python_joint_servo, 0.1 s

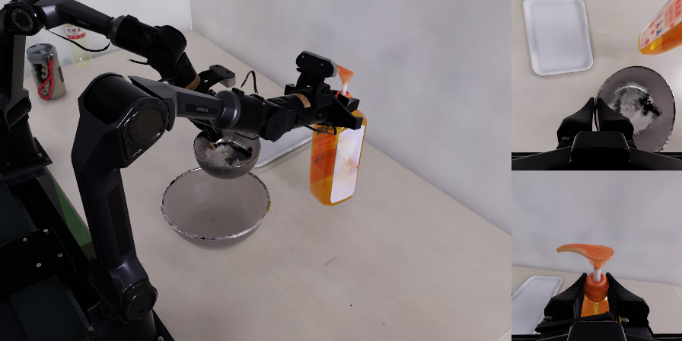R joints 16 94 -59 -1 -17 2, 497 -233 265, 96 12 -25, 12 -99 0, 34. L joints -48 113 -93 14 57 -51, 329 -35 149, 35 -11 -93, -10 -99 8, 8. Camera -127 -798 763, 46 62 -63, 81 -59 1
right.servo_j([0.275, 1.637, -1.021, -0.018, -0.297, 0.031])
right.gripper.move(0.034)
left.servo_j([-0.832, 1.968, -1.618, 0.250, 0.993, -0.897])
left.gripper.move(0.008)

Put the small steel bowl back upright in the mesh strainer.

right.gripper.move(0.000)
left.servo_j([-0.978, 1.955, -1.641, 0.285, 0.980, -1.032])
left.gripper.move(0.000)
